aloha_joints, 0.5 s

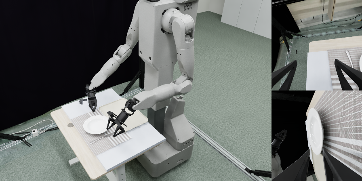R joints -10 -22 24 56 -69 -51 34, 533 -131 74, 29 88 -37, -11 -35 -93, 31. L joints -6 9 0 -96 0 39 0, 594 296 210, 78 8 -62, -2 -99 -14, 89. Torso joints -135. Base. Camera 1077 1328 1298, -45 -69 -56, -84 54 0
[-0.105, 0.160, 0.006, -1.682, 0.008, 0.686, 0.008, 0.99, -0.166, -0.388, 0.418, 0.978, -1.206, -0.887, 0.598, 0.34, -0.135, 0.000, 0.000, 0.000]

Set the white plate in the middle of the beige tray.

[-0.105, 0.160, 0.006, -1.682, 0.008, 0.686, 0.008, 0.99, -0.260, -0.341, 0.558, 0.804, -1.222, -0.792, 0.658, 0.34, -0.135, 0.000, 0.000, 0.000]
